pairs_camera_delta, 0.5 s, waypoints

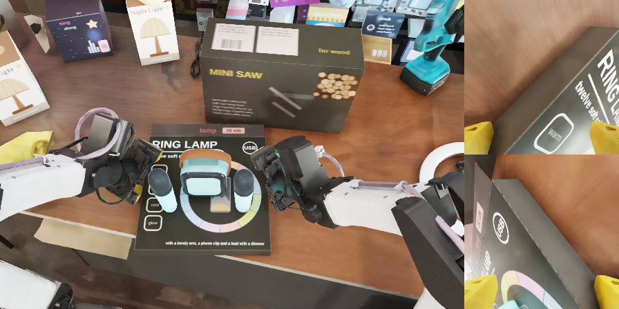R 73 43 885, -37 -14 92, 41 86 30, 71. L -187 39 891, 29 7 95, 47 -88 -8, 71. Camera 814, 0 -54 -84

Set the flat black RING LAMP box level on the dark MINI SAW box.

R: position x=-65 y=+14 z=-16 rotation rx=+0.0 ry=-4.7 rz=-3.2 grip=-1 | L: position x=-52 y=+30 z=-26 rotation rx=+1.2 ry=+0.4 rz=-2.3 grip=-1
